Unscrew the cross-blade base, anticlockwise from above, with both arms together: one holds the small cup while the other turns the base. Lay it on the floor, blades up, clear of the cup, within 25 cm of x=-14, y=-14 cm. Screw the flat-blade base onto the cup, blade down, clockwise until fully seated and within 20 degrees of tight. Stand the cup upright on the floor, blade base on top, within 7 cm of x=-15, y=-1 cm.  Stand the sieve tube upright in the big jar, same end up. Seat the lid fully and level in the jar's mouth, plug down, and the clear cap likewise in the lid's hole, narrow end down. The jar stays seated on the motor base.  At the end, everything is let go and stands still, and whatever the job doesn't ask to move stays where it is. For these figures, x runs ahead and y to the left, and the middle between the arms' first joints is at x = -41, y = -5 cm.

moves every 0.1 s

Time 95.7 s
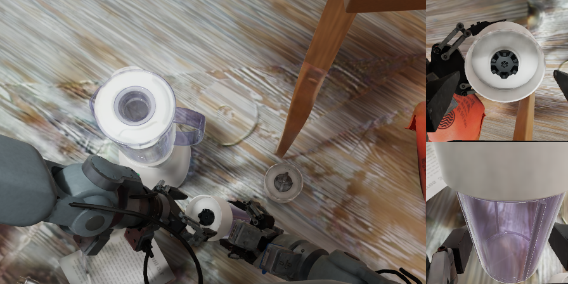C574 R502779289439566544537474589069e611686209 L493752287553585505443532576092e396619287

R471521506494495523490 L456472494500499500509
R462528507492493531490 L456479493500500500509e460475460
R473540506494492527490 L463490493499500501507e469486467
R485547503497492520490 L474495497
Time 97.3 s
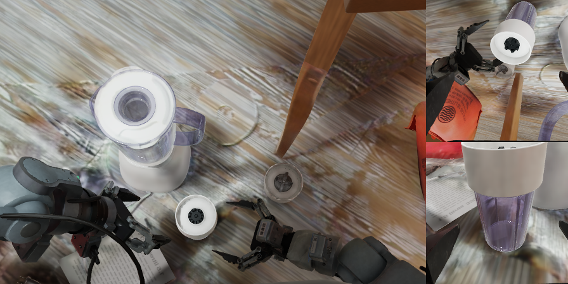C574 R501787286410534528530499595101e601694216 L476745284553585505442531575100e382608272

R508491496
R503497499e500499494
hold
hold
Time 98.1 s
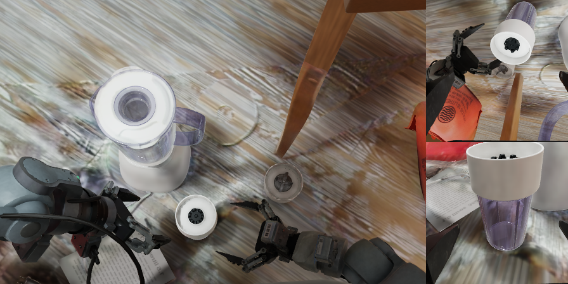C574 R502786286410534529530500595101e603693214 L476745284553585505442531575100e382608272

hold
hold
hold
hold
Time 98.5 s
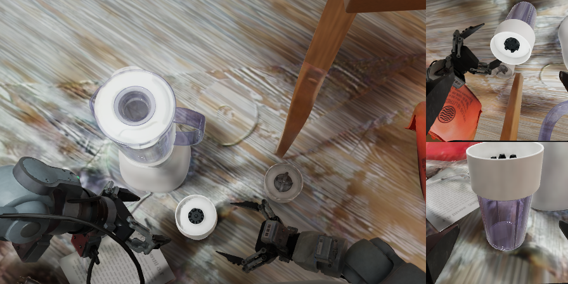C574 R502786286410534529530500595101e603693214 L476745284553585505442531575100e382608272

hold
hold
hold
hold
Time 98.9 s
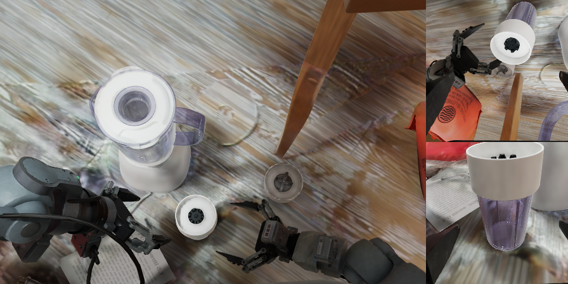C574 R502786286410534528530500595101e603693214 L476745284553585505442531575100e382608272

done
